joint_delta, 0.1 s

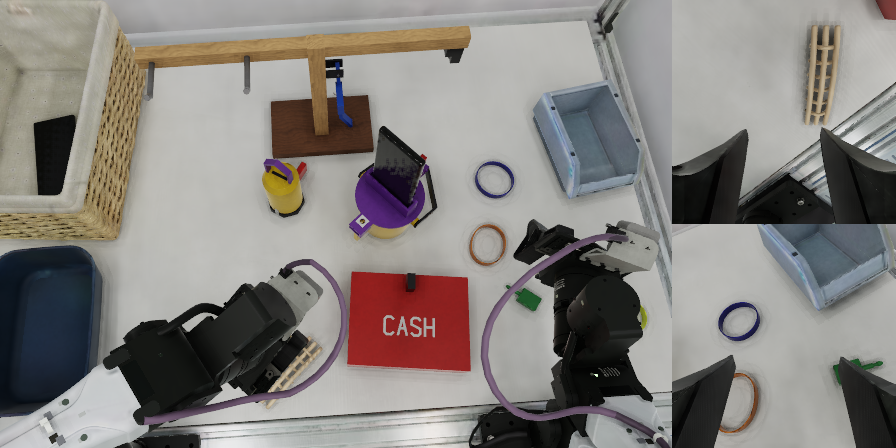R joints 0 48 2 31 17 14, 272 -348 103, 92 -32 -24, -36 -92 -15, 80. L joints -57 71 49 -46 -6 -11, 138 110 106, 26 -25 -93, -71 -70 -1, 56. Camera 68 -4 811, 33 -1 -94, -7 -100 -1

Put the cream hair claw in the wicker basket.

L454512484514485450499
